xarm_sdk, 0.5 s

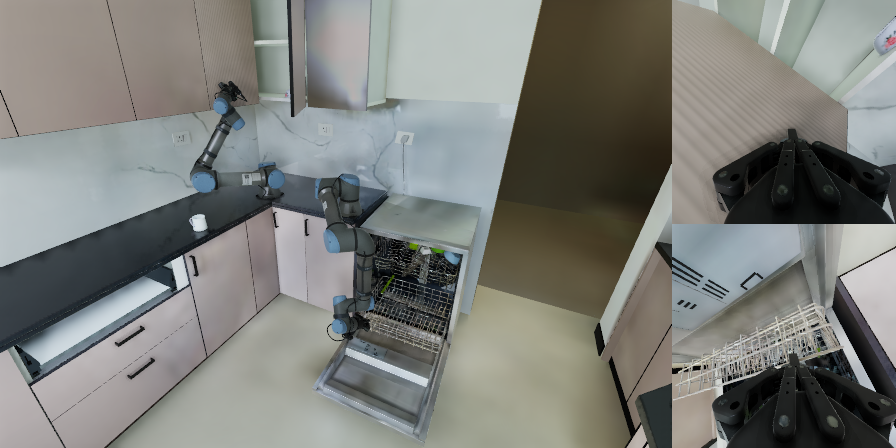R -233 -555 288, 85 -18 -49, 35 89 28, 1. L -69 478 1530, 81 53 26, 50 -41 -76, 0. Camera -1641 -1111 1652, 79 43 -43, 48 -88 0
right.set_servo_cartesian([-233.4, -555.3, 287.8, 149.8, 55.7, 132.8])
right.set_gripper_position(6)
left.set_servo_cartesian([-69.5, 478.0, 1529.6, -71.4, -36.5, -68.3])
left.set_gripper_position(0)

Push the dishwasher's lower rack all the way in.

right.set_servo_cartesian([-196.7, -552.5, 288.7, 146.9, 56.9, 130.5])
right.set_gripper_position(4)
left.set_servo_cartesian([-69.3, 478.0, 1529.4, -71.4, -36.6, -68.3])
left.set_gripper_position(3)
